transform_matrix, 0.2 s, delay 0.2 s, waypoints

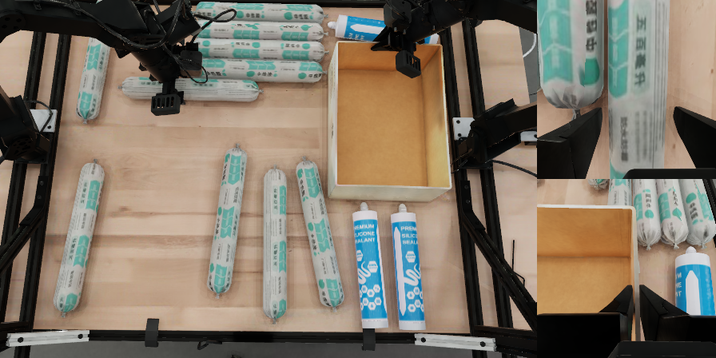R 201 -244 102, 2 63 -78, 100 -3 1, 3. L 137 157 27, -2 -24 -97, -100 0 2, 59. Camera -295 -23 915, 25 -1 -97, 1 -100 1
right matrix: 0.017 1.000 0.023 0.201 0.779 -0.028 0.627 -0.244 0.627 0.008 -0.779 0.102; gripper: 0.003
left matrix: 0.000 -1.000 -0.018 0.137 -0.971 0.004 -0.238 0.157 0.238 0.017 -0.971 0.027; gripper: 0.059

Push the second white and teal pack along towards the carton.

right matrix: 0.018 0.999 0.026 0.202 0.778 -0.030 0.628 -0.243 0.628 0.009 -0.778 0.101; gripper: 0.000
left matrix: 0.009 -1.000 -0.023 0.137 -0.974 -0.004 -0.226 0.158 0.226 0.025 -0.974 0.075
